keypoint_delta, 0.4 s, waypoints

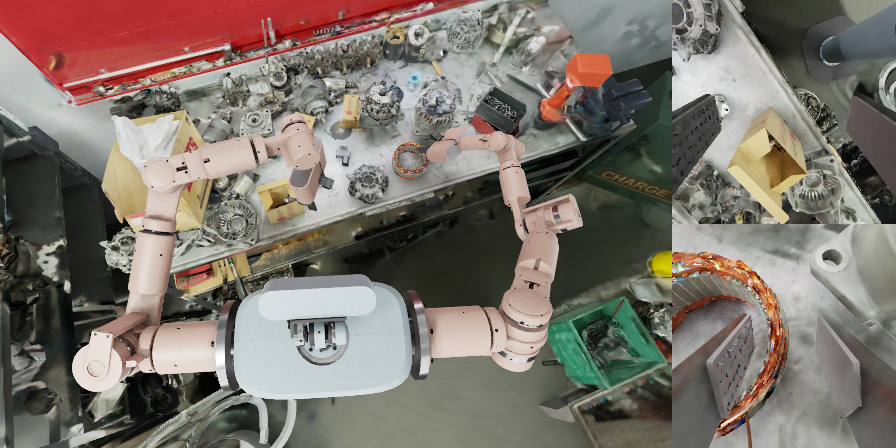R 332 1182 731, -45 78 43, 69 -1 72, 38. L -53 977 441, 11 99 -3, -28 0 -96, 82. Camera 1253, 0 94 34, 100 0 0

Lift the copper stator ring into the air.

R495514503527499527474500472 L500500500
